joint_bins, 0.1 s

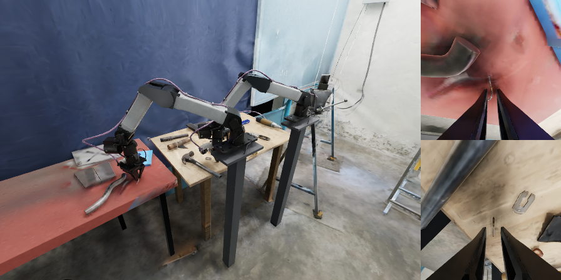R joints 67 161 110 -38 0 4, 182 193 28, 0 1 -100, 89 -46 -1, 23. L joints 50 160 108 -39 0 29, 291 596 31, -2 -1 -100, 37 -93 0, 14. Camera -487 746 646, 69 -52 -50, -60 -80 0

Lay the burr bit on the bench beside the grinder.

128 128 128 128 128 128 61 128 128 128 128 128 128 43
